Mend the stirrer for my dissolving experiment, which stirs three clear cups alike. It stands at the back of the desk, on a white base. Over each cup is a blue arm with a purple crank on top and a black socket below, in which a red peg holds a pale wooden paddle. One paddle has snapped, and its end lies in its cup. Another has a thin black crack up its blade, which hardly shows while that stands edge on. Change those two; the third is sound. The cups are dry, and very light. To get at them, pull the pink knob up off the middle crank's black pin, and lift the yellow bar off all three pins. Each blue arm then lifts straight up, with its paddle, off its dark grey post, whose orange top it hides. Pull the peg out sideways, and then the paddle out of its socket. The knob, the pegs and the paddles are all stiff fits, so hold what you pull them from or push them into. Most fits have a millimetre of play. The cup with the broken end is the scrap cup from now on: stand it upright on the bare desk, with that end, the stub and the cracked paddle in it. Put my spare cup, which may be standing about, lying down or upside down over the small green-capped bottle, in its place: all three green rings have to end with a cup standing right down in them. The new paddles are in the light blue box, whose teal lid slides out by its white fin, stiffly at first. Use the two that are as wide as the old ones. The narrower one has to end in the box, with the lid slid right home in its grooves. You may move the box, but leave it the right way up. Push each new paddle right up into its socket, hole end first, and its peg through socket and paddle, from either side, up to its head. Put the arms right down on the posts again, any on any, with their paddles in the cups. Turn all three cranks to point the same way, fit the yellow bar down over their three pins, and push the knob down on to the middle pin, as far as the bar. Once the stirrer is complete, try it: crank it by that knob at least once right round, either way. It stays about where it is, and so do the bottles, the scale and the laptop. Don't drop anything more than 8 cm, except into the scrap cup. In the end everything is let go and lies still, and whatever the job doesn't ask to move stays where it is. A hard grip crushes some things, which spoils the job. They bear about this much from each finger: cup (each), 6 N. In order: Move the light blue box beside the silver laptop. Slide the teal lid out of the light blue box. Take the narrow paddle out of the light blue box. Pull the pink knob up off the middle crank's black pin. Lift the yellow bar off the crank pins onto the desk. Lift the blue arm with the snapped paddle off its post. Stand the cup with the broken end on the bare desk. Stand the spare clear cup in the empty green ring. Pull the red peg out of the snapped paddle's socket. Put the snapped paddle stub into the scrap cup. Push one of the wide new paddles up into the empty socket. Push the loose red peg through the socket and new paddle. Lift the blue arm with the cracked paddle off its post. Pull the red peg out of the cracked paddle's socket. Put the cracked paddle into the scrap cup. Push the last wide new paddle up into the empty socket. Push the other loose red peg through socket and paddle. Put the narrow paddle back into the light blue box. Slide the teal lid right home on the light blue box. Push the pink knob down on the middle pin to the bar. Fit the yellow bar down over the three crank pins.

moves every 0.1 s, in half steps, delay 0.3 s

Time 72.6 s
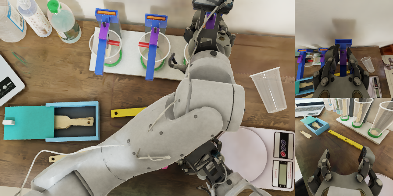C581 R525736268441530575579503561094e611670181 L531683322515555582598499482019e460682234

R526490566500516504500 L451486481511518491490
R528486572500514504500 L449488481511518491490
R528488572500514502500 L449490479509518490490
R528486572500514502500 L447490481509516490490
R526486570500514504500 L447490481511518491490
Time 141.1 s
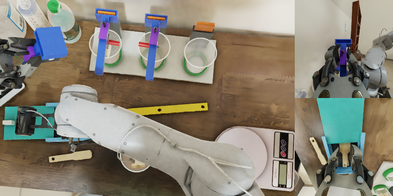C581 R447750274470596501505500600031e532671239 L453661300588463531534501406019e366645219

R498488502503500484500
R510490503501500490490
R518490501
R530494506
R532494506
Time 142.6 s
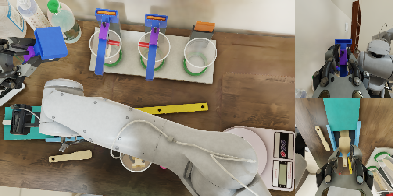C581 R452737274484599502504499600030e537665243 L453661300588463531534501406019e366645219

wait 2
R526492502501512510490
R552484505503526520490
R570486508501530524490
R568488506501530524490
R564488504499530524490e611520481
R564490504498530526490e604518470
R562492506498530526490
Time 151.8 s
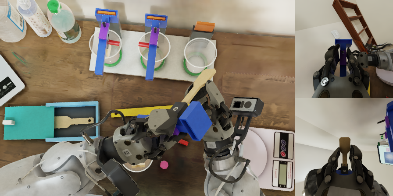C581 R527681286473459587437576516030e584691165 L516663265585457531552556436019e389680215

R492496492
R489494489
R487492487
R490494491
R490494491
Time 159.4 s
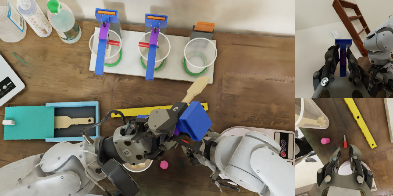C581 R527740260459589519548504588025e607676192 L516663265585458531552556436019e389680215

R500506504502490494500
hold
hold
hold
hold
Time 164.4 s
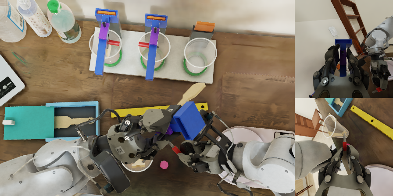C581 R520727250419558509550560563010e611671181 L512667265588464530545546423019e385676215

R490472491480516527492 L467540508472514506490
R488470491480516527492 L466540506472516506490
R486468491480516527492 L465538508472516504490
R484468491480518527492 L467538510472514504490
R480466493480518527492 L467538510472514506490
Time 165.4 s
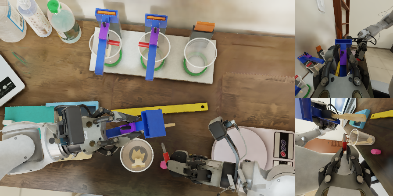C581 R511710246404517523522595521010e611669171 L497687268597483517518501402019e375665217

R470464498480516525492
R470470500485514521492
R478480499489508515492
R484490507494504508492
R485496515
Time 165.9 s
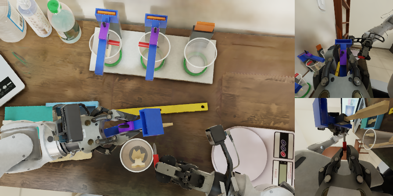C581 R504701245406500535501600503010e608672166 L497687268597483518518501402019e375665216

R485494517
R489496515
R491498512
R493498512
R493498512
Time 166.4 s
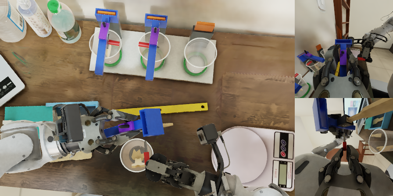C581 R500699247407498536498600500010e605675166 L497687268597483518518501402019e375665216

R493498512500502502492
R493500510
R498500506
R500500504
hold
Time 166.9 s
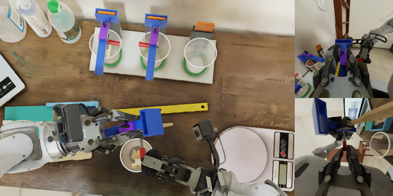C581 R497699248407497537497600499010e603677167 L497687268597483518518501402019e375665216

hold
R502500504
R502500504
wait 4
R500500504
R500502506500498502492
R498500508
R497500512
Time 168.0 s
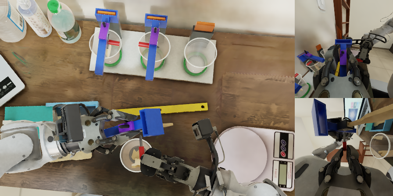C581 R497699249407497537497600500010e602678168 L497687268597483518518501402019e375665216

R497498512
R500500508
R500500508
R499500510
R499498514
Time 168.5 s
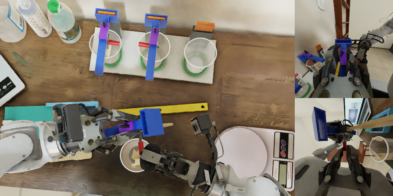C581 R497699251407497536496600500010e601680169 L497687268597483518518501402019e375665216

R499498512
R499500512
R499500512
R499500512
R501500510
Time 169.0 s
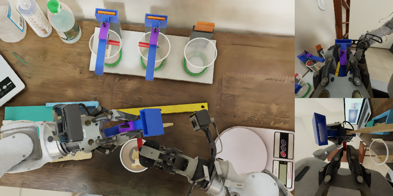C581 R497699254407496536496600500010e600681171 L497687268597483518518501402019e375665216

R501500510
R499500512
R499500516
R501498514
R501498514 L500500496
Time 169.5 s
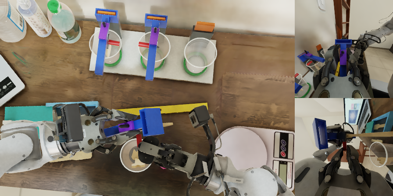C581 R496700256407497535496600499010e599682172 L497687268597484518518501402019e375665216

R501498516 L502500496
R501498516 L502500496
R501498514 L502498494
R501498512 L502498492
R502498508 L502498492
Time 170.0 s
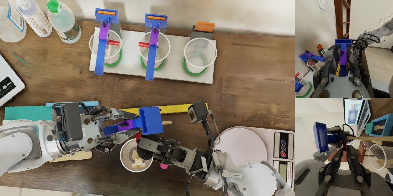C581 R496700258406497535496600499010e598684174 L497687269597484518519501402019e375665216

R504498508 L504498492
R504496508 L505498490
R504496508 L505498490
R504498508 L505498490
R504498508 L505498490
R504496508 L505498490
R504496500 L505498490
R506498492 L505498490
R504498492500502500516 L502498492
R504500498500502500516 L502500494
R502500500500500500512
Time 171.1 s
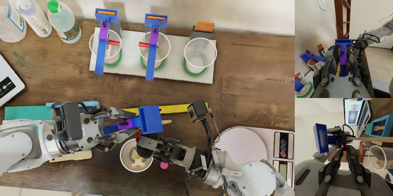C581 R496699258407496535496600499010e598684174 L497687269597484518519501402019e375665216

hold
R527502482
R552502465502500498500
R544508471
R547510491509502490500
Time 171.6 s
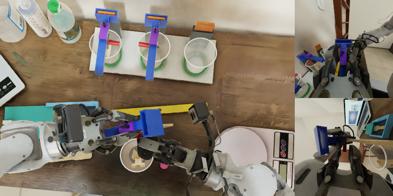C581 R498699257407495536495600500024e600681172 L497687268597483517518501402019e375665216

R562508508517504485500
R544508509511502489500
R541510516515502487500e510488497 L511494521496488506490
R555510525523504481500 L524488537489478509490
R549510525517504485500 L523484525492484506490
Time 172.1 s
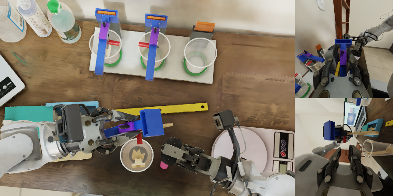C581 R511700255407500538503600508024e607673169 L497687268597483517518501402019e375665216

R549510523517504485500 L523486525492484508490
R556510529523504481500 L526488538489478511490
R548508527519504483500 L523482525492484506490
R548508527519504483500 L525482525492484506490
R558508529523504481500 L528488538489476511490
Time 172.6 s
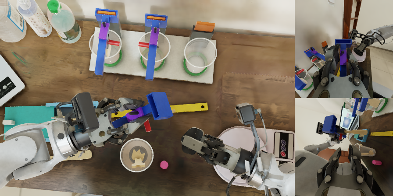C581 R523703261409505541518595526024e610670169 L503686277593496537537495407019e377668216

R548506527517504485500 L525484525494484506490
R548506527517504485500 L525484525492484506490
R558508531525504481500e498504500 L526492540487476511490
R548506527519504485500e496506500 L527484524494486506490e540536506
R547506527517504485500 L527486524494486506490e548536509
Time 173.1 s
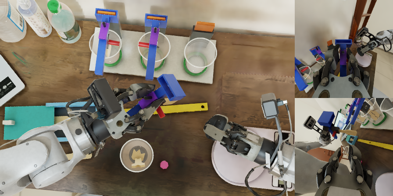C581 R535705268411511545531586541024e612667170 L507684286584507554554491416019e383674217

R556510529523504481500 L526492538489476509490
R548506527519504485500 L527486526494484506490
R521502513506502494500 L531488526492484508490
R504498504 L532494542487474513490
L541486545487472511490
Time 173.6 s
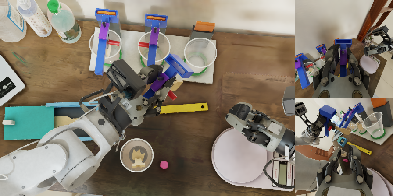C581 R548707275415515550545571555024e612668171 L514682293573518566568489428019e397682222

L543488545487472511490
L543492545487474513490
Re492508496 L543492545487474513490e616506535
Re492510496 L541494549487472513490e623502521
L539500546485472511490
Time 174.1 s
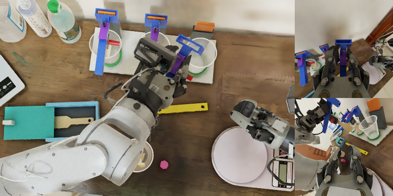C581 R549707275415515551545570555024e612668171 L521683305549536579587490451019e418686234

L537498550487472513490
L537498548487472515490e620470511
L535504546487472515490e621472491
L534516540485472511490
L520532527492484508490
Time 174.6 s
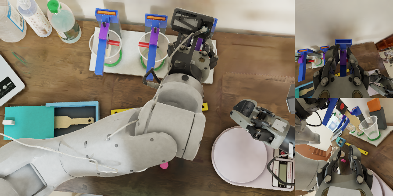C581 R549707275415515551545570555024e611669171 L529682317521550584597499476019e445682242

L509538513496494504490e536506464
L500542504e527520452
L500540496
L498532498
L498524500
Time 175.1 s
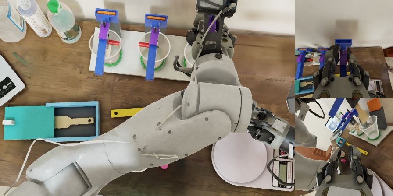C581 R549707275415515550545570555024e611669170 L534689323508557582599503489019e462679238

L498522500e507508478
L498518500e509508477
L500518498
L498514500
L498514500
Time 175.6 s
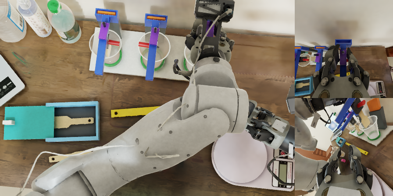C581 R549707275415515550545570555024e611669170 L534695322507557582599503489019e464681233

Re492508496 L498514500
Re492510496 L498510500
L498506500
hold
hold
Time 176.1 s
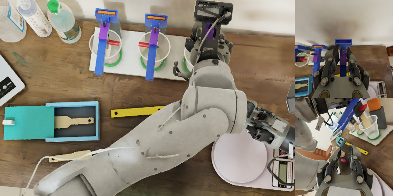C581 R549707275415515551545570555024e610670170 L534697322508557582599503489019e465682232

hold
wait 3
L500504500
L500510500
L500512500
L500508500
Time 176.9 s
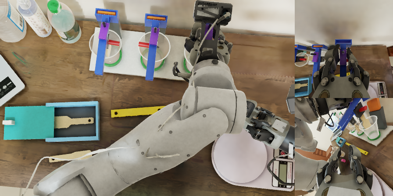C581 R549707275415515550545570555024e610670170 L534698322507558581599503489019e464682231

L500508500
L502510500
L500512500
L500510500
L500510500
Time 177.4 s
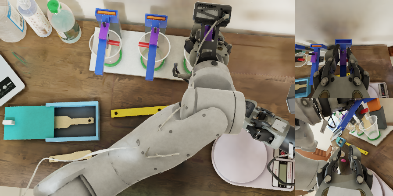C581 R549707275415515550545570555024e610670170 L534700322507557582599503489019e464682231

L500512500
L500512500
L500512500
L500510500
L500512500
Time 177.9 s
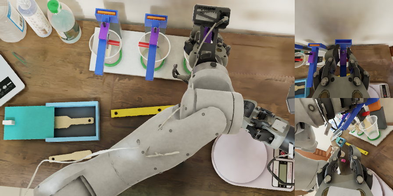C581 R549707275415515550545570555024e610670170 L534703323507557581599503489019e464683230

L500512500
L500512498
L500510500
L500510500
L500510500
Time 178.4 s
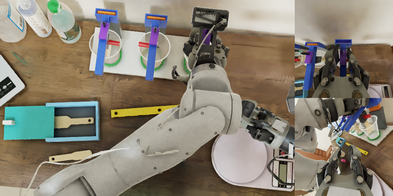C581 R549707275415515550545570555024e610670170 L534706323507557582599503489019e464683229

L500512498
L500512498
L502512500
L502512500
L500510500
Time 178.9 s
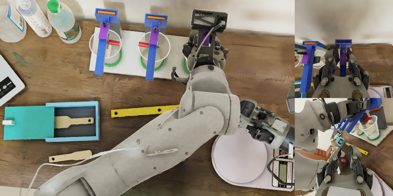C581 R549707275415515550545570555024e610670170 L534709323507557582599503489019e464683228

L500510498
L502506498
hold
hold
hold
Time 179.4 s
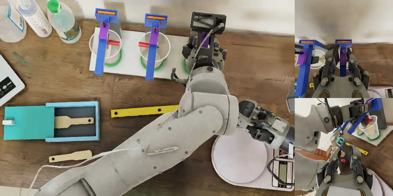C581 R549707275415515550545570555024e610670170 L534711323507557582599503489019e464684228

L500502500498500500517
L500500500498500500517
L500498500500500500514
L502496500
L502466496
L500438492
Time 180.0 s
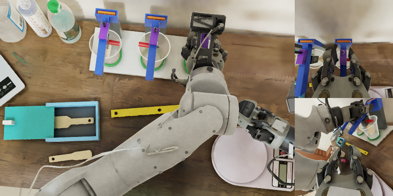C581 R549707275415515550545570555024e610670170 L534712322507558581599503489034e464683228

L502440496
R483486519501510490526 L485452489500506494500
R466472540499518480526 L465452480498510492500
R466468526503510486516 L469466488500506494500
R471472522503508488500 L461484486499510488500e460528472
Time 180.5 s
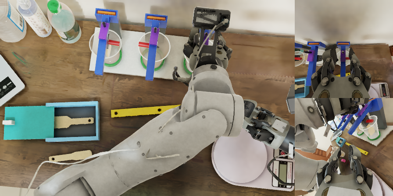C581 R548707277418519554550569552035e610671170 L533701320510559580599501487034e462684229

R470478530501514486500 L443492477495516484500e436538458
R462470532503514486500e485524511 L427496476495514482500
R462474532501514484500 L429496476497514482500
R460474534501514484500 L427498476497514482500
R460476532503512486500 L427498476495514482500
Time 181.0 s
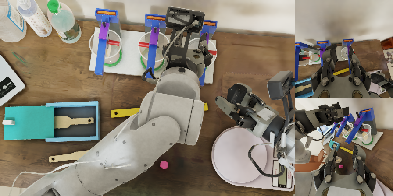C581 R541702285430532564567560544050e608673172 L522695315527558577596489475034e448691223

R460478534503512486500 L427500478495514482500
R460480534501512484500 L425502478497516482500
R458478534501512486500 L425504478497514484500
R458480534503512486500 L425508478495512484500
R458484536503512484500 L427508478495514484500
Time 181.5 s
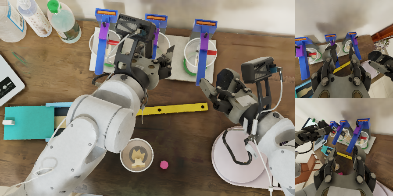C581 R534699294446543572582548532050e603680180 L506694309549553569587471460034e430695212

R456486533501512484500 L425512480497514484500
R458486534501512486500 L425512480497514484500
R458490536501512486500 L423516477495514484500
R460492536501512484500 L425514480495514486500
R458494536501512484500e444514567 L425520480495514486500
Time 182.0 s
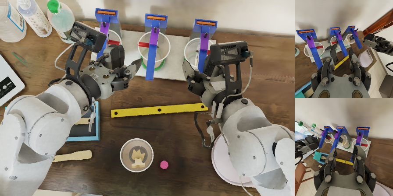C581 R526697303464550579592535520050e595685195 L490696303568546558574456448034e414694200

R458496536501514484500e436514562 L425522478495514484500e468484470
R454500533499514486500 L425524480493514486500
R456502533499512484500 L427524480493514486500
R460502536501512482500e431504552 L427526480495514484500
R462502534501510484500e424510536 L433528480495512486500
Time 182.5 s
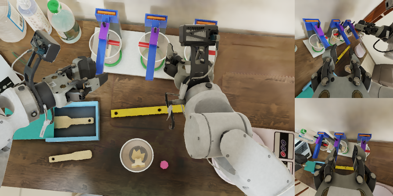C581 R518698311485555582598520505050e583688210 L473699296583535544556443440034e404690192

R467504518498506494500 L457520489496508494500
R475504515500506494500 L467516490496506494500
R483506517501508490500 L469512488496508492500
R481506515498506492500e444512501 L467518490496506494500
R483502515500504494500e441520488 L472514492498506496500
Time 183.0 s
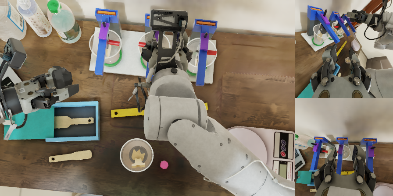C581 R511699318499556583600508495050e569689220 L461703292591525534542436436034e397686191

R484510507498504498500 L478510495498506496500
R488508505 L482508495
R492502506500502498500e463510488 L486508495498504498500
R494500506500502496500e453514481 L488506495
R490508501 L490506495498502498500
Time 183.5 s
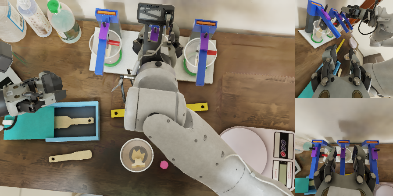C581 R508701321506556582600503491050e559690221 L454705290593521529535433435034e393684192

R490506503498502500500 L492504496500504498500
R494502506500504498500e461506486 L490508495498504498500
R496500504e455510479 L494504498
R492506498 L498504498
R498504498
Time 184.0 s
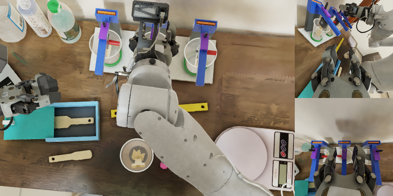C581 R507700323510555583599499488050e552692219 L452706289595518526531431434034e392683193

hold
hold
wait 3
R500518504500500500486
R502534506500500500486
R502538502496500500491e475510475
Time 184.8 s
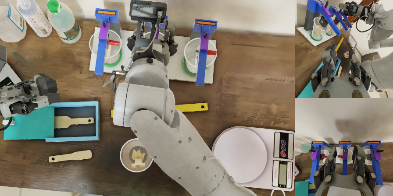C581 R506701323510556582599500488050e547693216 L452707289595518526531431435034e391683194

R502530500e470510472
R496528498
R498524500
R498520500
R498516500e485504487
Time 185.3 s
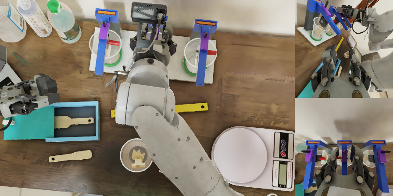C581 R507708324510556582599500488037e544694212 L452707288595518526531431435034e391683194

R498514500e483504485
R498512500
R498508500
R498504500
R498502500500500500464
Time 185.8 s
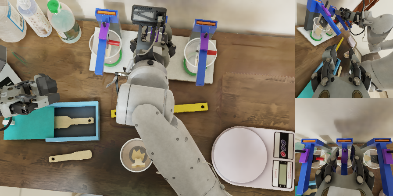C581 R507711324510556582599500488037e542695210 L452707288595518526531431435034e391683194

R498502500500500500464
R498502498500500500478
R498502498500500500482
R498502498500500500482
R498502498500500500482
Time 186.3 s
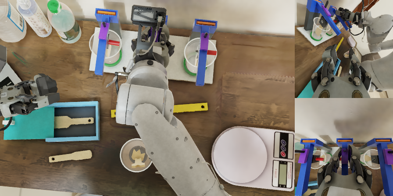C581 R507711324510556582599500488019e542695210 L452707288595518526531431435034e391683194

R500498500498500500490
R500494500496500500490
R500494502
R500496502
R500496502
R500496502
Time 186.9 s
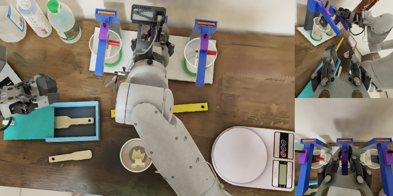C581 R507711324510558581599499488019e542695210 L452707288595518526531431435034e391683194

R500496502
R500496502
R500496502
R500496502
R500490502
R500486502
R500482504
R500478506
R500476506
R500472506
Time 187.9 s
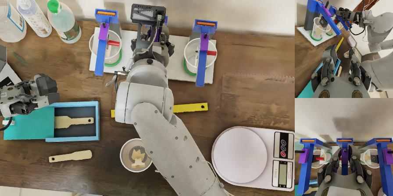C581 R507711324510559580599499488019e542695211 L452707288595518526531431435034e391683194

R500478504
R500476506
R500478506
R500474506
R500478504
